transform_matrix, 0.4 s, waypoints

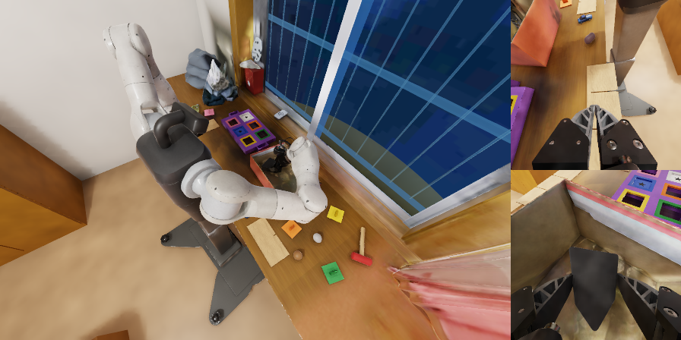R 418 -61 53, -15 53 -83, 96 27 0, 64. L 158 271 113, 2 -48 -88, -97 21 -14, 0. Camera -110 -435 913, 41 40 -82, 70 -71 0
right matrix: -0.225 0.962 -0.153 0.418 0.802 0.272 0.532 -0.061 0.553 -0.002 -0.833 0.053; gripper: 0.064
left matrix: -0.253 -0.967 0.024 0.158 -0.851 0.210 -0.481 0.271 0.460 -0.142 -0.876 0.113; gripper: 0.000

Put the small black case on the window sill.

right matrix: -0.226 0.962 -0.154 0.417 0.798 0.273 0.537 -0.060 0.558 -0.002 -0.830 0.154; gripper: 0.024
left matrix: -0.253 -0.967 0.023 0.158 -0.851 0.211 -0.480 0.271 0.460 -0.141 -0.877 0.113
